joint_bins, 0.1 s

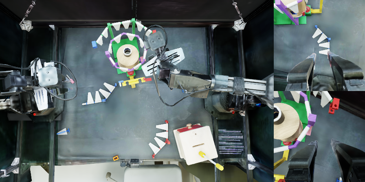R joints -10 1 8 -38 72 65, 184 -91 236, 61 11 -79, 38 -91 17, 26. L joints 12 -42 28 -1 72 0, 54 235 299, 9 -52 -85, -98 -19 2, 21. Camera -20 6 857, 9 -2 -100, -1 -100 2

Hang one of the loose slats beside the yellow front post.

127 126 131 132 129 119 107 128 128 128 128 128 128 90
